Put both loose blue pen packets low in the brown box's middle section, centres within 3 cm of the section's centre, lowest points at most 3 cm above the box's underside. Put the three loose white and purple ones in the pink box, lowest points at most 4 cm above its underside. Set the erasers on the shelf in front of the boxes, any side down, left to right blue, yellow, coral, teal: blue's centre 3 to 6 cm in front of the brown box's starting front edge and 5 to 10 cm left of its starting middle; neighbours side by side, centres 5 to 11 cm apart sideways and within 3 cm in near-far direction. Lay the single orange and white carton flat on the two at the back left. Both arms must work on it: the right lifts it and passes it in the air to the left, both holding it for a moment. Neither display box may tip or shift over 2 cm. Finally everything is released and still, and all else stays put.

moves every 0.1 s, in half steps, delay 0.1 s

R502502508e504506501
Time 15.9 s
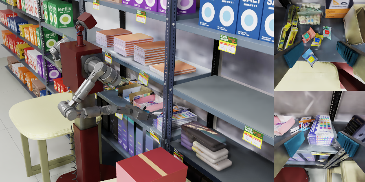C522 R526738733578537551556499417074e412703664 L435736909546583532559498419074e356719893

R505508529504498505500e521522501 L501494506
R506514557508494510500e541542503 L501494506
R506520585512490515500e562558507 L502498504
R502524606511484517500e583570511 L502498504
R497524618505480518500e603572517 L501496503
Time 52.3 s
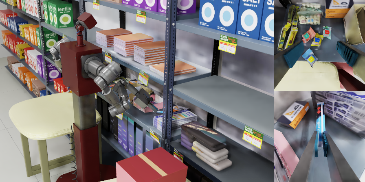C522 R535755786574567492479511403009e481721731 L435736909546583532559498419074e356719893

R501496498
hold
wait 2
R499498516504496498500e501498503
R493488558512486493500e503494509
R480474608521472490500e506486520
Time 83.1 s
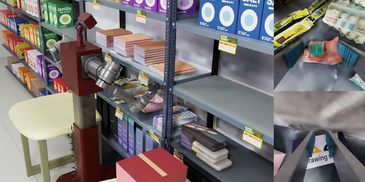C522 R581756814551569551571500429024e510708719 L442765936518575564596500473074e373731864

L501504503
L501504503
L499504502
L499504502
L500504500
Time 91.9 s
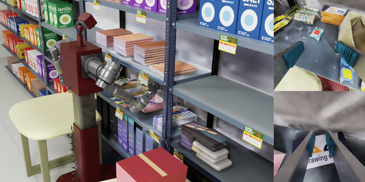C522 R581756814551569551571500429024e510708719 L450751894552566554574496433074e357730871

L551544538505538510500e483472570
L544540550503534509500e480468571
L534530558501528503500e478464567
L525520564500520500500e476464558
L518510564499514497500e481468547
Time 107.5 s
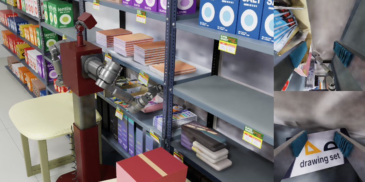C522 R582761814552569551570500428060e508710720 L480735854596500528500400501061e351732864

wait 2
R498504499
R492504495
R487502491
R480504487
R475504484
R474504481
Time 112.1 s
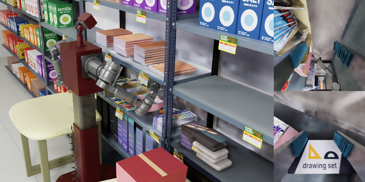C522 R569757811535574557585500448051e517704708 L480735854596500528500400501061e351732864

R507516504500498500493
R505512503e513482502
R504510505e516478501
R508508505
R505508508
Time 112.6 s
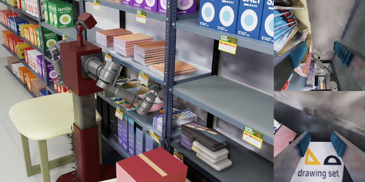C522 R570761812535574557586500448045e518702709 L480735854596500528500400501061e351732864

R503508507
R503508507
R503508507e510486507
R501506506e511482505
R505504503
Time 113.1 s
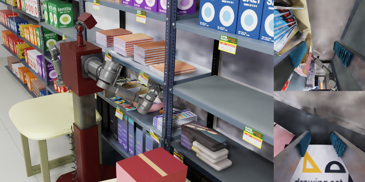C522 R570763814534574558586500449045e519700711 L480735854596500528500400501061e351732864

R504506505
R502506504
R501506506
R504506505
R504506505
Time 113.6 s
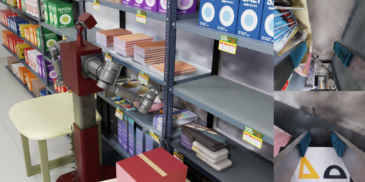C522 R571764815535574558586500449045e519700712 L480735854596500528500400501061e351732864

R501506506e506488509
R501506506e507488507
R502502504
hold
hold
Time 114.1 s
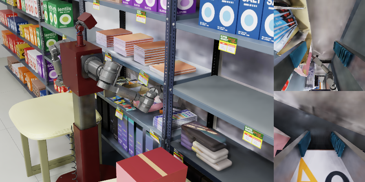C522 R572765816535574558586500449045e520698714 L480735854596500528500400501061e351732864

hold
hold
R495500490496506502517
R487502480491514506517
R485502476491514506505
R489502483495508504500
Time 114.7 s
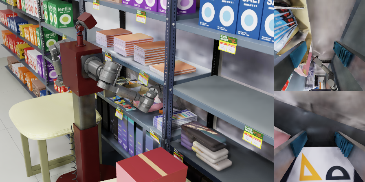C522 R570765813536577552582500443061e520698714 L480735854596500528500400501061e351732864

R488502485493508503500
R487502480492514505500
R485504476491516506500e488518504
R489502483495510504500e486518503
R487502484499510502500
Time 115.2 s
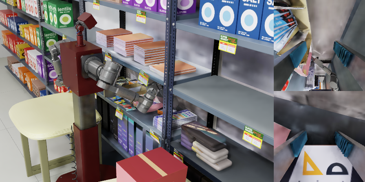C522 R567765809538581544576500435062e519700713 L480735854596500528500400501061e351732864

R486502477499516502500
R486504477499516502500
R485502479500514500500
R485502476500516500500
R485502479498516499500e482522495
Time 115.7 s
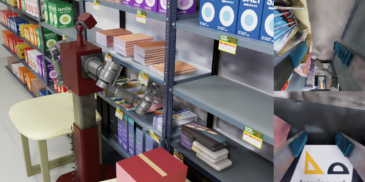C522 R563765804543581540567500426062e516704712 L480735854596500528500400501061e351732864

R485502479498514499500e479524499
R482502476500516500500
R484502477499516502500
R484502477499514502500
R482502476500516500500
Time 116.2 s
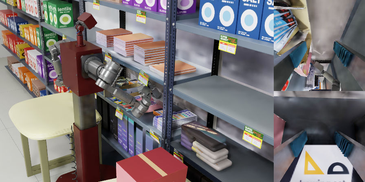C522 R559765798549581532555500416062e512708710 L480735854596500528500400501061e351732864

R484502477500516500500
R483502479500512500500
R478502479499510502500
R477502480499508502500
R480502480500508500500
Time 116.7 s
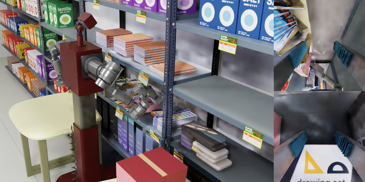C522 R554765792552581526545500411062e510711709 L480735854596500528500400501061e351732864

R480502480500508500500
R482502484499506502500
R480502482499508502500
R479502481500510500500
R476504482500510500500
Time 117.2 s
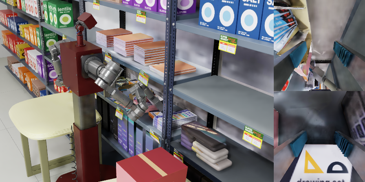C522 R550765788554581522538500408062e507714708 L480735854596500528500400501061e351732864

R476502482500508500500
R474502481499510502500
R481502485499508502500
R480504487500508500500
R475504486500510500500
